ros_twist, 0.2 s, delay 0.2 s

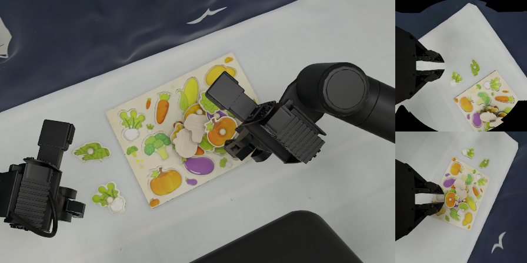R 315 -120 77, 23 18 -96, 50 -86 -4, 27. L 303 227 73, 0 1 -100, -50 -86 0, 25. Camera 141 32 1088, 20 -8 -98, -36 -93 0

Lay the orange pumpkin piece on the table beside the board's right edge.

right_twist: {linear: {x: 0.001, y: 0.003, z: -0.001}, angular: {x: 0.00, y: 0.00, z: 0.00}}
right_gripper: {position: 0.026}
left_twist: {linear: {x: 0.000, y: -0.004, z: 0.006}, angular: {x: -0.02, y: -0.01, z: -0.01}}
left_gripper: {position: 0.026}
